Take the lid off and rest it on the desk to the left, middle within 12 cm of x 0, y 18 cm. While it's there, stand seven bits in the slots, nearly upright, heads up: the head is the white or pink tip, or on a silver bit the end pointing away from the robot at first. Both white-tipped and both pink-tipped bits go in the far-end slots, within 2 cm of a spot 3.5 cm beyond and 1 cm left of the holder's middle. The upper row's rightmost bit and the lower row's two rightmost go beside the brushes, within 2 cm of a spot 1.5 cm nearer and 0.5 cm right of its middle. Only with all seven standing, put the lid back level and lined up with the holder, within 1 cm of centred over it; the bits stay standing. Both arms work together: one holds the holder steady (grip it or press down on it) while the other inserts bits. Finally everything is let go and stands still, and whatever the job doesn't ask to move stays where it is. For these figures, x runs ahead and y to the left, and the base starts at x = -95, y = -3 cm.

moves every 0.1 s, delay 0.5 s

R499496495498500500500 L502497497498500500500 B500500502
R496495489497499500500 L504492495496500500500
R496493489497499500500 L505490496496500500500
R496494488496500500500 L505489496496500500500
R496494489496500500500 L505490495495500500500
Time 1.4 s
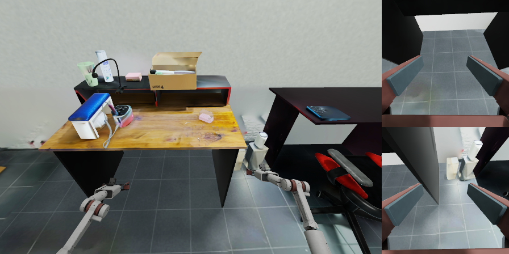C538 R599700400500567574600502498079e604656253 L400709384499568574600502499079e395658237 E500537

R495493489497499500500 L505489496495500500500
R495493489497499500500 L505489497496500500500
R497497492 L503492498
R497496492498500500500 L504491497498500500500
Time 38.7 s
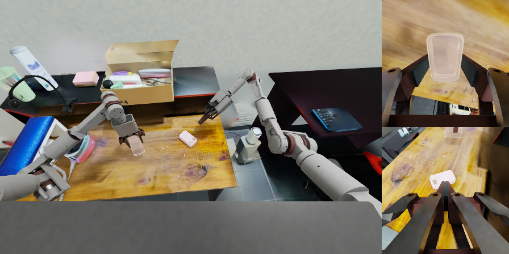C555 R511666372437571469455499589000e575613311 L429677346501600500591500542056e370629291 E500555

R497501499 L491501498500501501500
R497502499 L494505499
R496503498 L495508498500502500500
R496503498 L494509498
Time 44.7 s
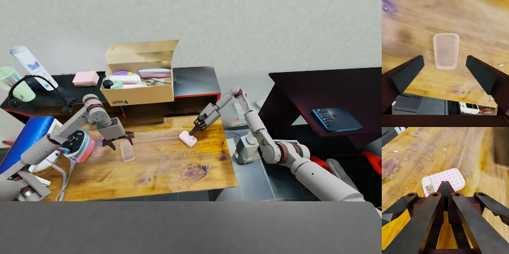C555 R499683365437571469456500590000e570619306 L415677341500600499594500534077e358627284 E500555

hold
L506499501500499500494
L512499502500498500494
L514499503501498500487
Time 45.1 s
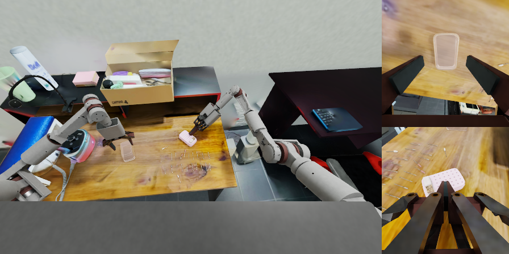C555 R499683365437571469456500590000e570619306 L415677341500600499594500534077e358627285 E500555

L515500503501498500487
L514500502500498500487
L512499501500499500487
L513499502500492500487
L514500502500484500487
L509500501500490500487
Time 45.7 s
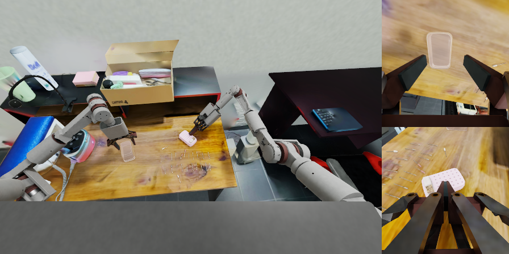C555 R499683365437571469456500590000e570619306 L421677342501600500593500537063e362628286 E500555

L509499501500491500487
L512499502500484500487
L510500501500490499487
L509500501500491499487
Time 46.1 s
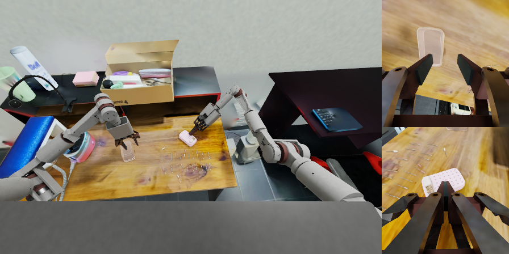C555 R499683365437571469456500590000e570619306 L426677343500600500587500549045e368630288 E500555

L512499501500485500487
L510499501500490500490
L509500501500490500495
L512500501500484500500
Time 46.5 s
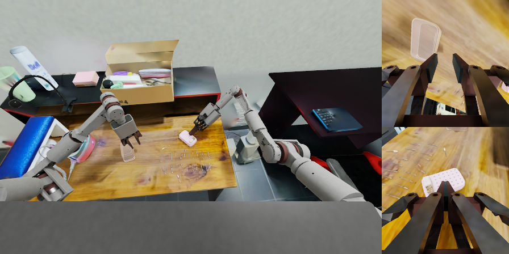C555 R499683366437571469456500590000e570619306 L431676344501600500578499562026e375632289 E500555

L510499500499491499500
L509499500499491500500
L511499501500484501500e525507496
L510500501500490500500e519506496
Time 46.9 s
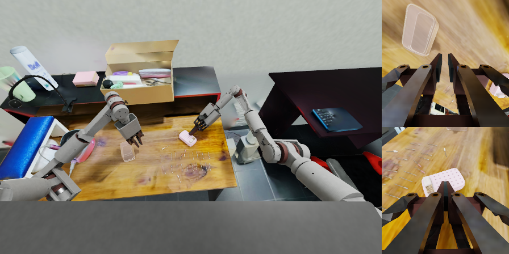C555 R499683366437571469456500590000e570619306 L433676345499600501565500576011e380634289 E500555

L511500500500491499500
L512499501500484500500
L509499500500491500500
L509500501500491499500
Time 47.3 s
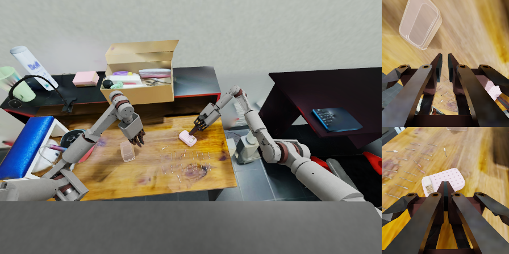C555 R499683366437571469456500590000e570619306 L438676346499600500548500588011e387636288 E500555

L512500501500484500500
L509499500500491500500
L509499500500491499500
L512499501500484500500
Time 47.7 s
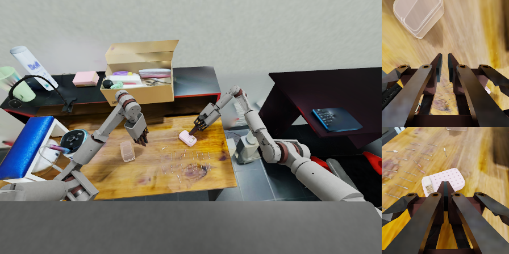C555 R499683366437571469456500590000e570619306 L443676346500600500534500594011e395638287 E500555

L509499501500491500500e517502497
L509500501500491500500
L512500501500484500500
L510499500500491499500
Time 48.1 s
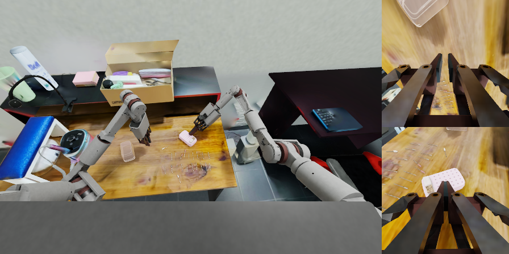C555 R499683366437571469456500590000e570619306 L445676347500600500515500599011e401639286 E500555

L510499500500490500500
L511499501500484500500
L509499500499491499500e507498501
L508500500500492500500e506498501
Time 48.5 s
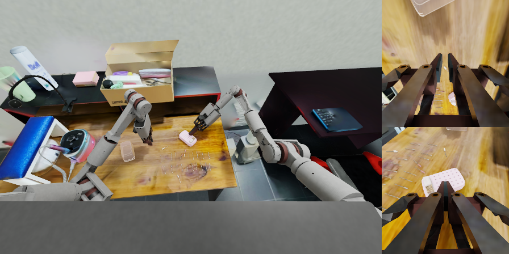C555 R499683366437571469456500590000e570619306 L450676347500600501495499600011e408640285 E500555

L509500502500487500500
L510500501500489500500
L509501501500491500500
L508503500500490500500
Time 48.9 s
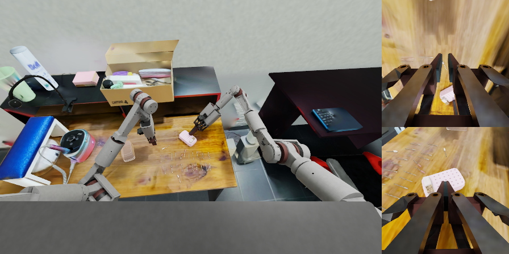C555 R499683366437571469456500590000e570619306 L455676347501600500480501598011e415640284 E500555

L508503500500490500500e520500491
L506502500500493500500e520500491
L505503499499496499500
L502505500
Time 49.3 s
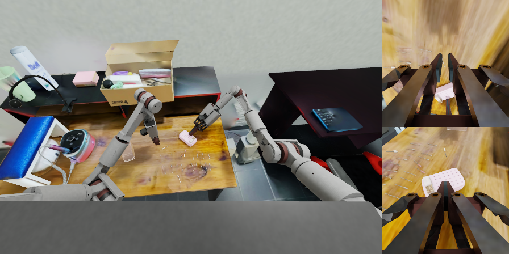C555 R499683366437571469456500590000e570619306 L457676348500600500465500594011e419640284 E500555

L501505500500499500500
L500504499500498500500
L501504499e508501493
L501504500500499500500e509501493
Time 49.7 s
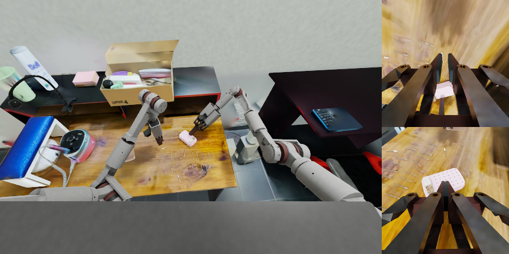C555 R499683366437571469456500590000e570619306 L460677348500600500453500588011e425640281 E500555

L502505499500498500500
L501504500
L501504500500499500500
L500504500
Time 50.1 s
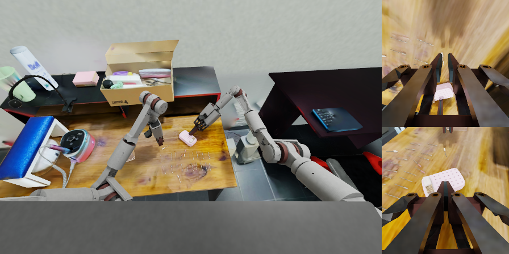C555 R499683366437571469456500590000e570619306 L460679348500600500451500587011e426640280 E500555

L500504499500498500500
L501504499
L501504500500499500500
L501503500e507499496
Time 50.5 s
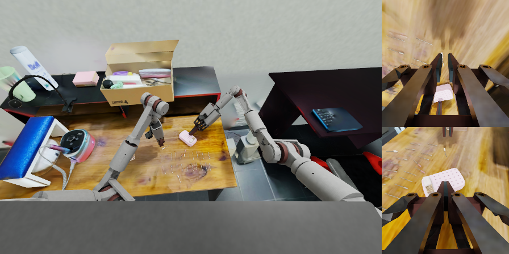C555 R499683366437571469456500590000e570619306 L460681349500600500449500586011e428641278 E500555

Le507499497
hold
hold
hold
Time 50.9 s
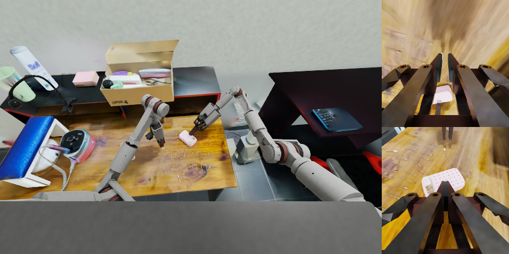C555 R499683366437571469456500590000e570619306 L461683348500600501447499585011e428641277 E500555

L500501499
L500503499
L500504498
L500504498
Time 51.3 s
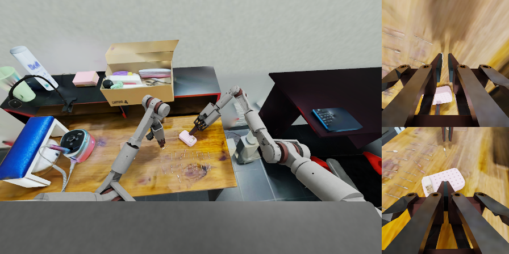C555 R499683366437571469456500590000e570619306 L461683348500600501447499585011e430641276 E500555

L500504498
L500502498
L500503498
L500504499
L500504499
